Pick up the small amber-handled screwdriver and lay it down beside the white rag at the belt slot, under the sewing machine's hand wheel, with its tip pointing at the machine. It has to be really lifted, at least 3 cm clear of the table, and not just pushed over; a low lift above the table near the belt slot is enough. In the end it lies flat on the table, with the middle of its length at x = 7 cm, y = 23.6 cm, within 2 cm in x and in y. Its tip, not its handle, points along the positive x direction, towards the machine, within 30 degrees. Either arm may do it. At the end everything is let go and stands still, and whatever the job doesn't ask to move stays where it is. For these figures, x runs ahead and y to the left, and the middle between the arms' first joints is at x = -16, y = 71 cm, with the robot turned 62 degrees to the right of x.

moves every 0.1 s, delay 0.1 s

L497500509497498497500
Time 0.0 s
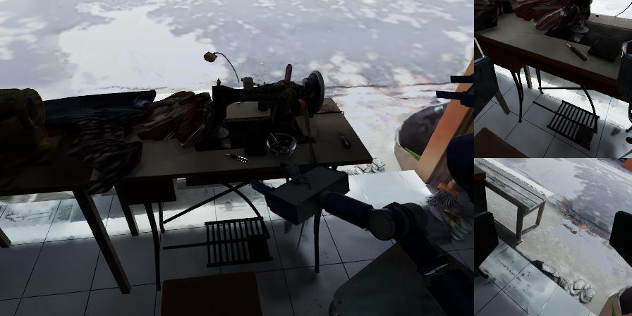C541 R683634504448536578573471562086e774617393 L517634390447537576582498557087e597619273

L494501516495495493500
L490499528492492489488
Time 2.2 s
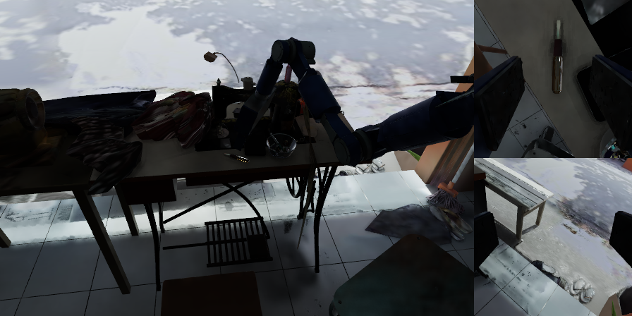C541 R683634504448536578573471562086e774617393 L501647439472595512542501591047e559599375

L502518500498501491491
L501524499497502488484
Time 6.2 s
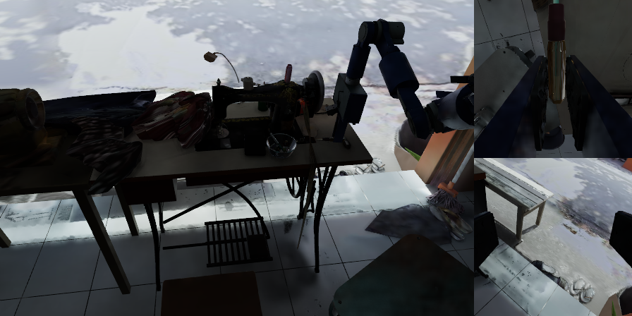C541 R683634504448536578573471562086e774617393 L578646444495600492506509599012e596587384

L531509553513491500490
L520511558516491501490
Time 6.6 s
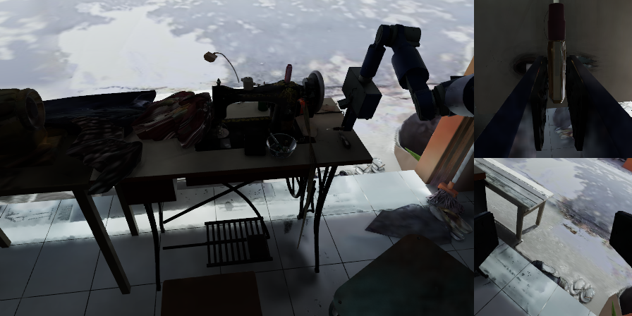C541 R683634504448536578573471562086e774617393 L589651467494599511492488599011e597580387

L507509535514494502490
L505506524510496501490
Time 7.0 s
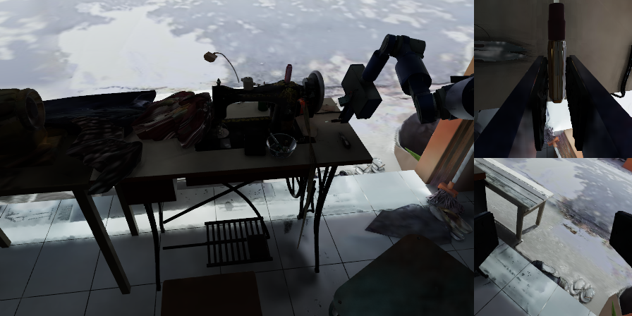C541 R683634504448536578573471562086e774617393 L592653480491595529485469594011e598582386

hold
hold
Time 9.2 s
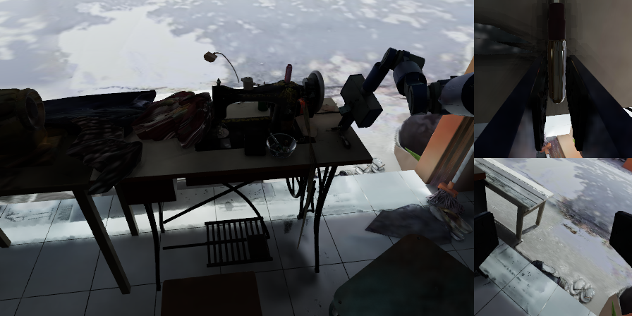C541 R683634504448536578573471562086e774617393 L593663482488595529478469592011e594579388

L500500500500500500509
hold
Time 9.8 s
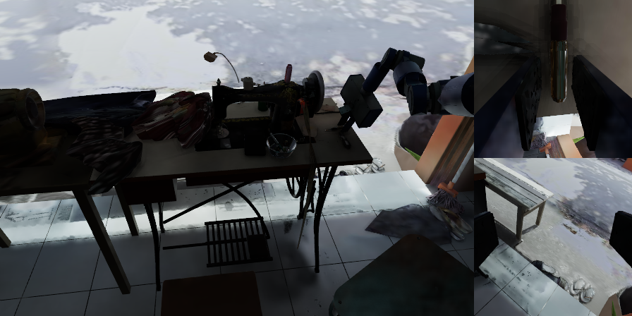C541 R683634504448536578573471562086e774617393 L593663481488595529477469592021e594580388

L500491497
L501482494
L502471488500499499510
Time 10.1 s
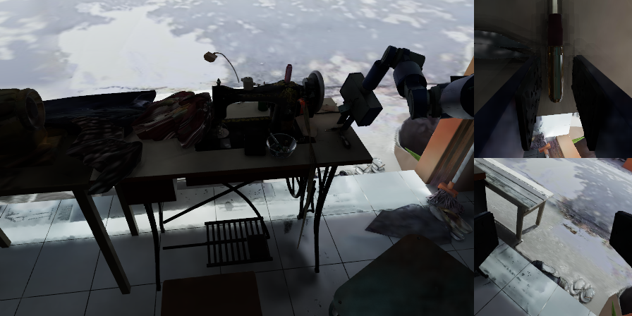C541 R683634504448536578573471562086e774617393 L592660481488595529477469592021e596582387

L501461485500500499510
L499465486500500500513
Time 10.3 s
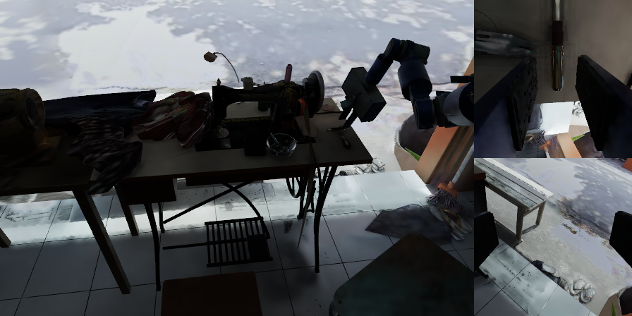C541 R683634504448536578573471562086e774617393 L592653478488595529477469592029e599586384

Re500500500 L500484492500500500510e499506498
L499485493e495505499
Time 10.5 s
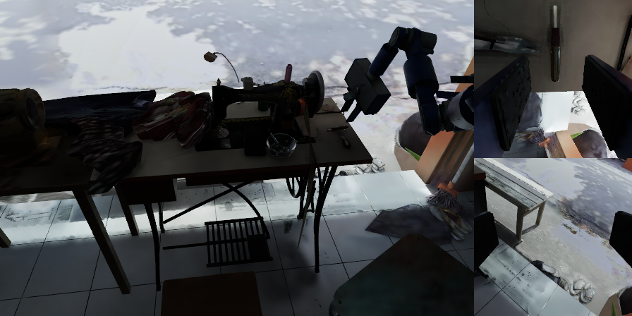C541 R683634504448536578573471562086e774617393 L592646476488595530477468592038e601587383

L498489495
L500498498
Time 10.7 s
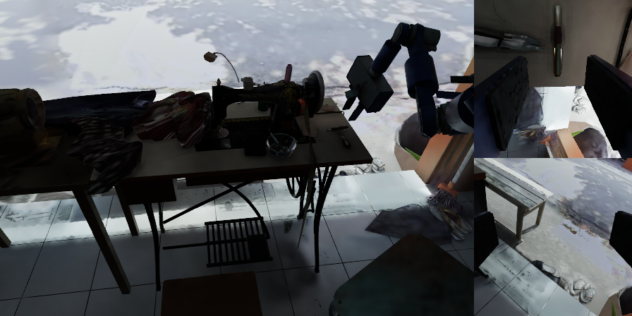C541 R683634504448536578573471562086e774617393 L592643474488595530477468592040e600588383

hold
hold
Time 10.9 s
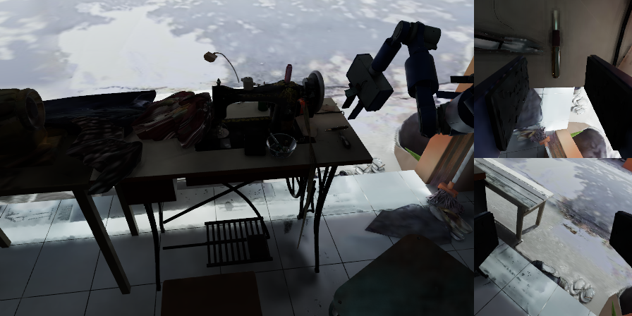C541 R683634504448536578573471562086e774617393 L592643474488595530477468592040e600588383

hold
hold
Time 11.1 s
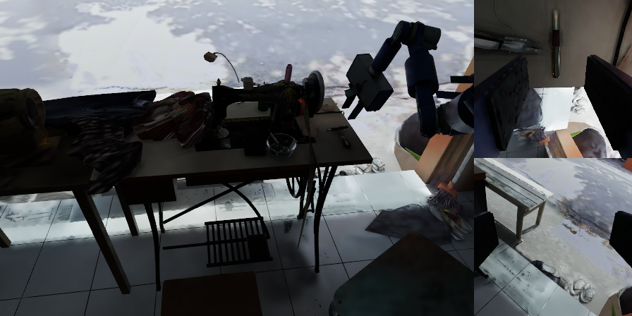C541 R683634504448536578573471562086e774617393 L592643474488595530477468592040e600588383

hold
hold
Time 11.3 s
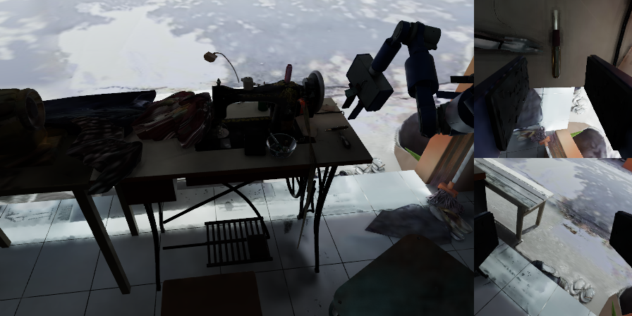C541 R683634504448536578573471562086e774617393 L592643474488595530477468592040e600588383

hold
hold
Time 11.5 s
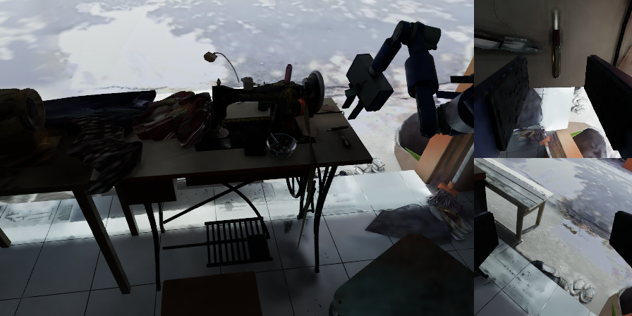C541 R683634504448536578573471562086e774617393 L592643474488595530477468592040e600588383

hold
hold
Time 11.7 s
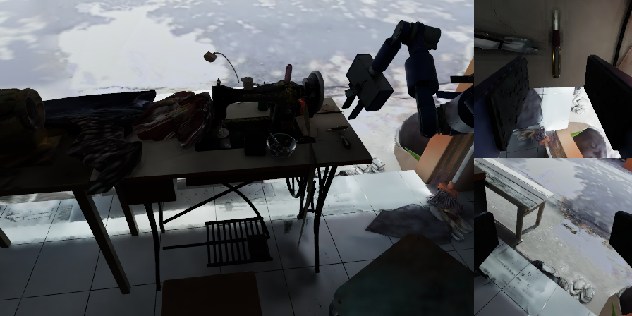C541 R683634504448536578573471562086e774617393 L592643474488595530477468592040e600588383

hold
hold
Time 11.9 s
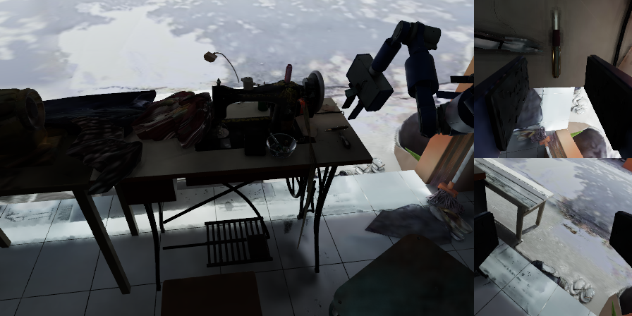C541 R683634504448536578573471562086e774617393 L592643474488595530477468592040e600588383

done
